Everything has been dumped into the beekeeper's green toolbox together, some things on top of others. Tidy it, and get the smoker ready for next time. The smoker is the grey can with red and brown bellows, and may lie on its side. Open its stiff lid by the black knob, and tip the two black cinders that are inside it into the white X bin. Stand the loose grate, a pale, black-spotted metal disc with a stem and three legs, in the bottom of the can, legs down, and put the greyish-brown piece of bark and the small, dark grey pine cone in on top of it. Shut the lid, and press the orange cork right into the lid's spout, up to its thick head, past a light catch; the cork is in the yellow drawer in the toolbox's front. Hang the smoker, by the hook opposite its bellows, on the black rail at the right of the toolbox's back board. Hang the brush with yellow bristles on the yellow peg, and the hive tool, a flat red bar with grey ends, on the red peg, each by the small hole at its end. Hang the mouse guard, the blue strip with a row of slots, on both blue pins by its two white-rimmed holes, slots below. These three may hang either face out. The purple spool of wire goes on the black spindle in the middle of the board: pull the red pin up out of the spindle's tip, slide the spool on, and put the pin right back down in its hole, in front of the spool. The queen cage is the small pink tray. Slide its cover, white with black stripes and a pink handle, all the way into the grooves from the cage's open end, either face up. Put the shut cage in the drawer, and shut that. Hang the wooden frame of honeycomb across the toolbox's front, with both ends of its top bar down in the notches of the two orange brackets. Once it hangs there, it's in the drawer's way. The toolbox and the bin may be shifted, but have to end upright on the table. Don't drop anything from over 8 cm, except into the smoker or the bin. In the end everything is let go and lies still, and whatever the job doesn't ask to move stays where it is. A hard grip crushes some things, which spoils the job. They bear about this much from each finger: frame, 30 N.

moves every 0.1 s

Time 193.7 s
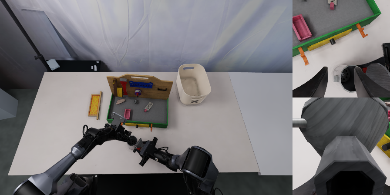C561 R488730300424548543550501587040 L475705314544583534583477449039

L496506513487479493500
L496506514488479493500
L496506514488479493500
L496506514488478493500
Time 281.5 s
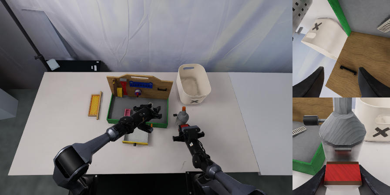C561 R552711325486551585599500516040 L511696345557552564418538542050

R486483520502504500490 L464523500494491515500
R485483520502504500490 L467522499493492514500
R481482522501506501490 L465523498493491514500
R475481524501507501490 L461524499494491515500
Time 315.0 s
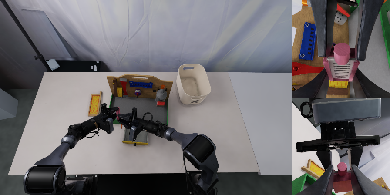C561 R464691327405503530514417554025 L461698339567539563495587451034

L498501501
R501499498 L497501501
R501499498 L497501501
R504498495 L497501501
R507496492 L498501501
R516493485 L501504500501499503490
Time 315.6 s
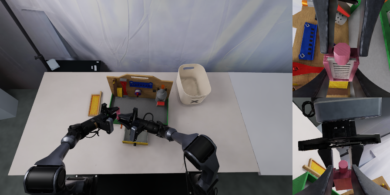C561 R465692327405504530513417554026 L461698339567539563495587451034

R522489478 L504506499502500506490
R531486480501502501500 L510511495503502510490
R537485485501504501500 L514515492504503514490
R530488491502504501500 L511512493504502512490
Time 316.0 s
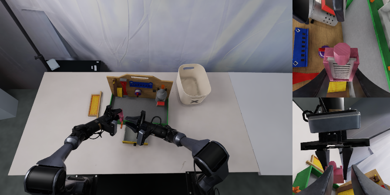C561 R476689322406505534515418555026 L465702338564545562483587454034

R531489498502505502500 L510512493504502511490
R534490502502507502500 L510512492504503512490
R540490504502509501500 L512513491504504513490
R527492501502506501500 L507509494503502509490
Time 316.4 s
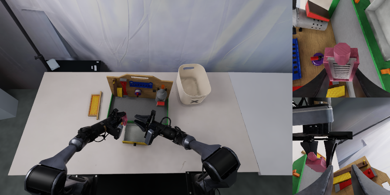C561 R487686325410505542521418553026 L469706335561551561470586458034

R528492502502507501500 L506508494502502510490
R533493503502508501500 L507509492503503511490
R541492505502510501500 L509511491503504513490
R529493502502507501500 L506508494503503510490
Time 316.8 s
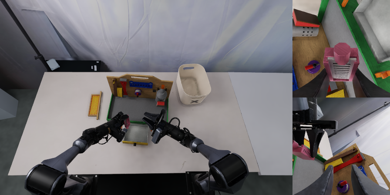C561 R498685328415504552526417550026 L472710332557557559457582462034

R528493501502508501500 L505508494503503510490
R533493501502509501500 L506509492503504512490
R536494502502510501500 L507511491503504513490
R532495502502510501500 L508512491503506516490
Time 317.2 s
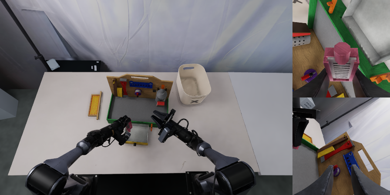C561 R509683330421503562532417546026 L475713329552563558445576466034

R525495500501508501500 L509514491504507519490
R514496498501504501500 L509514491503508521490
R507497498 L508515492503509523490
R502499498 L507515494504507522490
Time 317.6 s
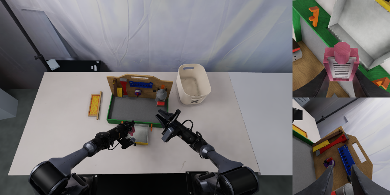C561 R514682331425502566535417543026 L478718326543571556427563475034

R501499497 L504509497501506516490
R500499497 L504508498500506516490
R500499496 L505508498499508518490
R500499497 L508510497498510522490
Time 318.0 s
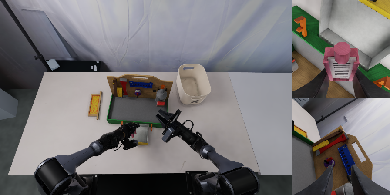C561 R515682330425502566535417543026 L480720325533578554415549482034

R500499498 L508511496497511523490
R499499498 L507511497497512523490
L506510499497512522490
L506510500497512522490
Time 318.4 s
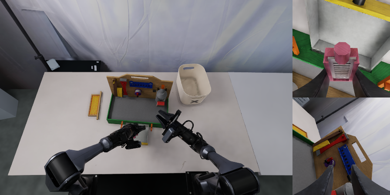C561 R515682330425502566535417543026 L484723325520586548404527493034

L506509502496512521490
L505508503495513521490
L503509502495511517490
L501510500496508513490
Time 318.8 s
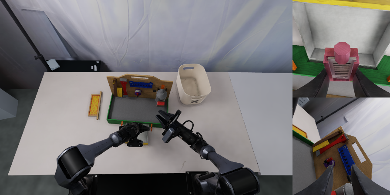C561 R515682330425502566535417543026 L486725327509590542400508504034

L500511499496506510490
L499509499497504507490
L499508499498504505490
L499509499498503503490
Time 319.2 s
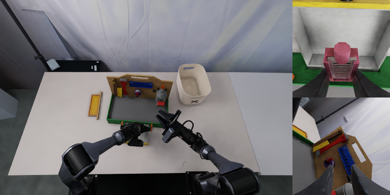C561 R515682330425502566535417543026 L486728327505592539400503508034

L499508499498502503490
L499505499
L498503499
L498501500
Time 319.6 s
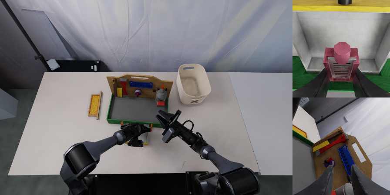C561 R515682330425502566535417543026 L487729327505592538400502508034

hold
hold
hold
hold
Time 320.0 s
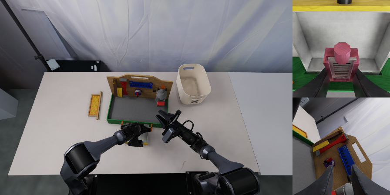C561 R515682330425502566535417543026 L487729327504592538400501509034

hold
hold
hold
hold
L500505500503500499490
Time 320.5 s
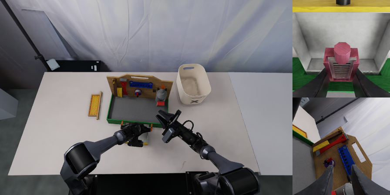C561 R515682330425502566535417543026 L486730327504593538400500509034

L500510499506500499490
L499515499509499499490
L500517499510500499490
L501517499510501499490
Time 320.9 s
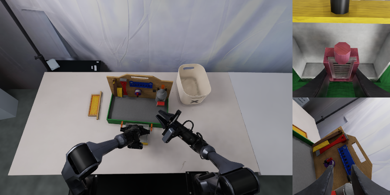C561 R515682330425502566535417543026 L485734327503589546400499508034

L501516499510501499490
L501515499510501498490
L501516499510501498490
L502511499506501498490
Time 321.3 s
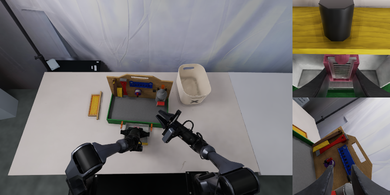C561 R515682330425502566535417543026 L485739327504583555400499508034

L502506498503501499490
L501502498
L500502497
L499502497500501500514
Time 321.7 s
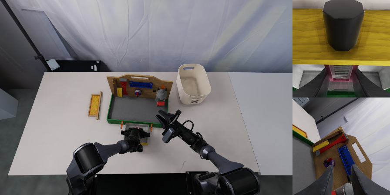C561 R515682330425502566535417543026 L486739327504582557400500508034

L499502497500501500511
L500502497499501500509
L500501498
L501501498
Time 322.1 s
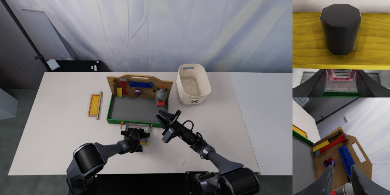C561 R515682330425502566535417543026 L486740327505582557400500508043

hold
L499496498
L499491498
L499478496
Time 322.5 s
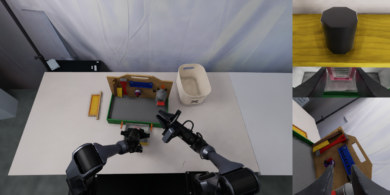C561 R515682330425502566535417543026 L486739326505583556400500509043

L499468495
L497461494501498499540
L495459494501495498540
L491462495500490495531
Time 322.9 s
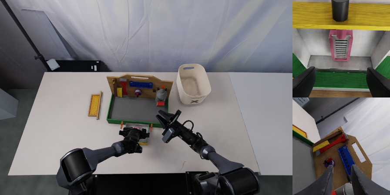C561 R515682330425502566535417543026 L485728323505583556400502506080

L487466496500486492512
L483471497499482490500
L480475499498479489500
L477481499497477489500
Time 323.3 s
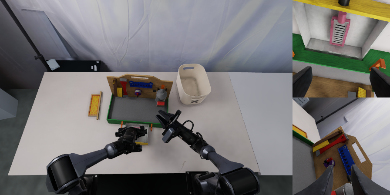C561 R515682330425502566535417543026 L481718322504582556401512490087

L476485500497476489500
L476488500496476489500
L476489500496476489500
L477490501496476489500
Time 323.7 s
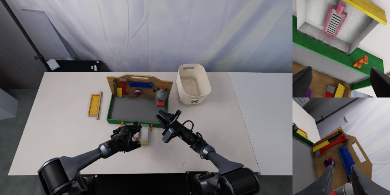C561 R515682330425502566535417543026 L474714322501584554409523466087

L477492501496476489500
R498503501498500499474 L478493501496476490500
R496505502496500499474 L479494501496476490500
R491511504489500497489 L480495502496476490500
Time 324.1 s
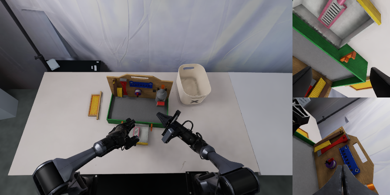C561 R514683330424504565534418545000 L467713322497586551423530444087

R487516507483500496500 L481495503496475489500
R483519509479501495500 L482495504496475489500
R482521507478502495500 L483495505497475489500
R481522505478503494500 L484494506497476489500
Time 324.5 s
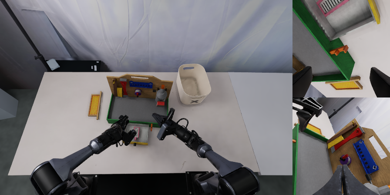C561 R508689331425522563531428562000 L461713323493589545444534425087

R482523504477504493500 L484494506497476490500
R482523504477506492500 L485495506497476490500
R483524503477508492500 L485495507498475490500
R483525501478510491500 L486496507498475490500
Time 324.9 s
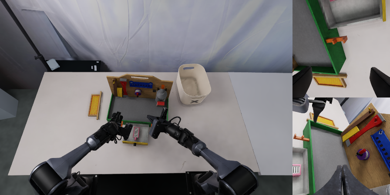C561 R502695331431542559530442576000 L456713324491591540468535412087

R483524500479511491500 L486497508498475490500
R482523498481513490500 L486498508497475490500
R482522497483515490500 L486499509497475491500
R482522495485518490500 L485501509497475491500
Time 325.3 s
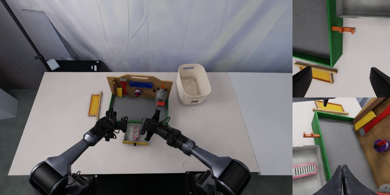C561 R495702328444561557535455582000 L451712326490593536495535407087

R482521493486520491500 L486501510497476491500
R480522489488522492500 L486501510497475491500
R480522487490522491500 L486501510497475492500
R480523483493522492500 L486502510497476492500
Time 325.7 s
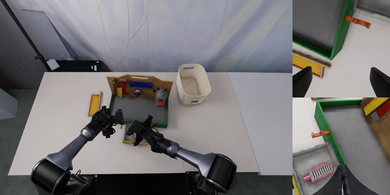C561 R488708324460572557547463580000 L447713328489594531519532407087

R481524480496522492500 L486502511497477493500
R487519485498518494500 L490501509498483494500
R490519484500517494500 L491501508498484495500
R490520482502517494500 L490501508498483494500
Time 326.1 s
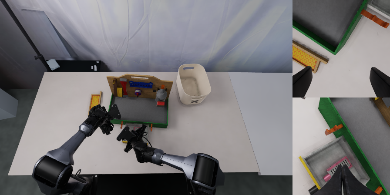C561 R481717315478577559560463571000 L442714331489596526541528413087

R490520481502517495500 L490501509498483495500
R491522478504516495500 L490501509498483495500
R493524476505515495500 L490501509498483495500
R495525475506515495500 L489501510498483494500
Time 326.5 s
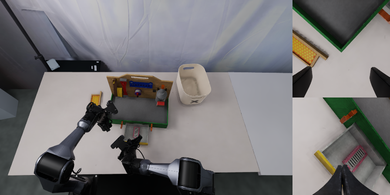C561 R477725305491577563569459560000 L439715334489597522557524421087

R497527477507515495500 L487502511498480494500
R498529479508514495500 L486503512498478494500
R501521487507511496500 L489502510498483495500
R503517499506508497500 L488502511498482495500
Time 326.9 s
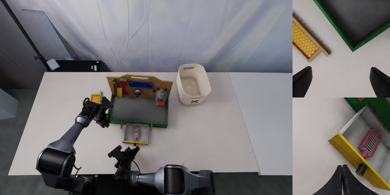C561 R476735297502574567573453549000 L434716337490598518572520433087

R504516509505506498500 L486502513498480494500
R504513513505504499500 L482504515497476493500
R503509514504502499500 L481505515497475493500
R502504512503501499500 L480505516496475494500
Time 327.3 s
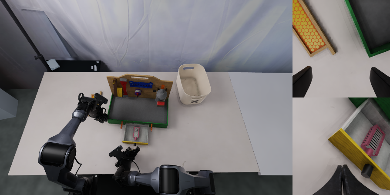C561 R476739299504572569575452546000 L428718341493599513587513452087

R502502509503501499500 L480506516496475494500
R503501507503501498500 L479506517496475494500
R503501506502501498500 L478507517496475494500
R503500506502501498500 L478508518496476494500
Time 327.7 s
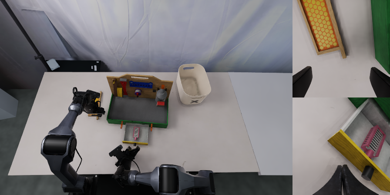C561 R476740299504572569575452546000 L421721346495600508597507476087

R503500506502501498500 L481508517496478495500
R502499506 L486506513496483496500
R501498504 L490507510497487497500
R501498503 L492507507498490498500
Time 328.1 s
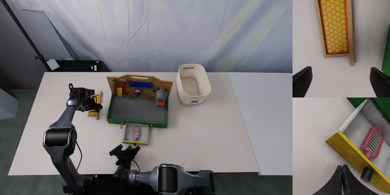C561 R477740300506571570574450545000 L416725350497600503600503493087

R501498502 L494507506498492498500
L495507506498493498500
L495505506499494498500
L497505504500495499500
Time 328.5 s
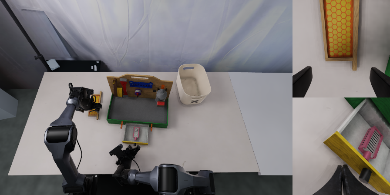C561 R477740301506571570574450544000 L415727351498600501600502498087

L497506503500496499500
L498507503500497499500
L498505502
L499503503
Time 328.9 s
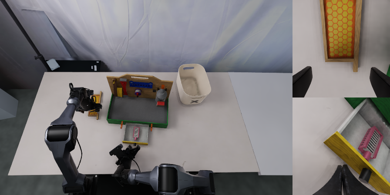C561 R477740301506571570574450544000 L415729351498600499600502499087

L499501503
L499500503
L499500503
L499500503
L499500503
L499499502
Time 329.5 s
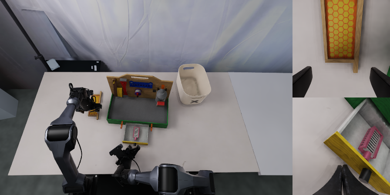C561 R477740301506571570574450544000 L415730351499600499600501501087

L499499502
L500499502
hold
hold
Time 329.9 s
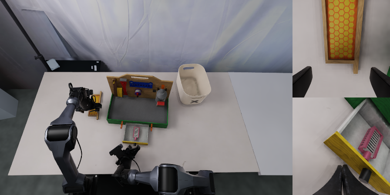C561 R477740301506571570574450544000 L414729352499600500600501501087

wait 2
R500500503500500500506 L500508500
R500500507 L501517500
R501500518 L501524499500500499500
R501500526 L502528497
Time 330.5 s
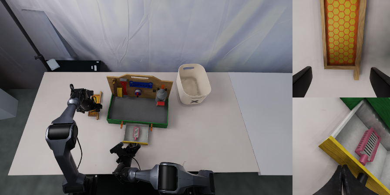C561 R478739304507571570575449543000 L415734353499600501600501502087

R501501532 L502529496
R501501535 L502528497
R501501537 L502519497499501500495
R501501537 L502510497499501500495
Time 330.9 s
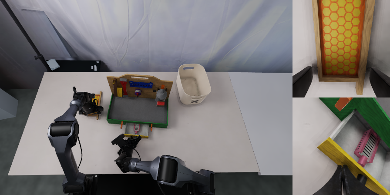C561 R479739316507571570575450543000 L415742353500600501600500503085

R501501536 L502504497499501500493
R501501536 L501502497500501500493
R500501531 L501502496499501500493
R500501527 L501501497
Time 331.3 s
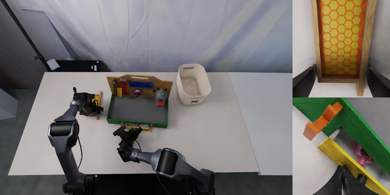C561 R479739327507571570575450543000 L415742352500600501600500503076

R499501520 L501500498
R498501516501498501500 L501500498
R498501511
R498501508
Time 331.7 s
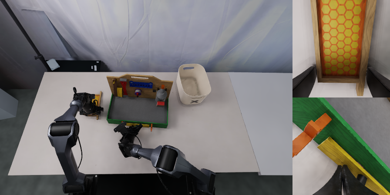C561 R480739331507571571574449544000 L415743352500600501600500502076

R497501505
R497501504
R497496498
R496492492
R496490489
R496490490
R498492488
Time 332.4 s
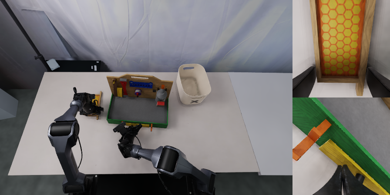C561 R479737330506570571574450544000 L415743352500600501600500502076

R499494487
R500494487
R500493487
R501494487
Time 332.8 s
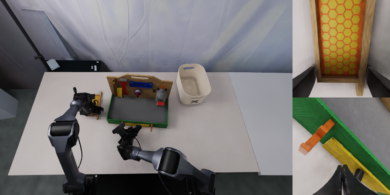C561 R478735328505570571575450544000 L415743352500600501600500502076

R501494487
R501496489
R501497492
R501499494
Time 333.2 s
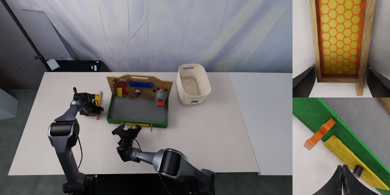C561 R478734326505570571575450544000 L415743352500600501600500502076

R501499494
R501499494
R501499494
R501500496
R500500497
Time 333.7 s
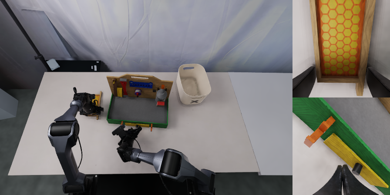C561 R479733325506570571575450544000 L415743352500600501600500502076

hold
hold
hold
hold
L500500500500500500495
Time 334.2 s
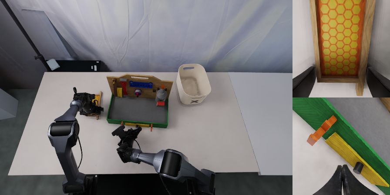C561 R478733325505571571574450544000 L415743352500600501600500502075

L500500500501500500495
L500500500500500500493
L500500500500500500493
L500499501500500500493
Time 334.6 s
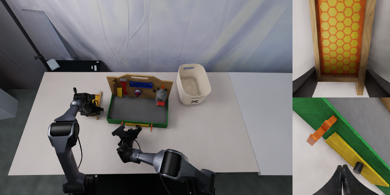C561 R478733325505571571574450544000 L415743351500600500600500502067

L500499502501500500493
L500499502501500500495
L500499502501500500495
L500499501500500500506
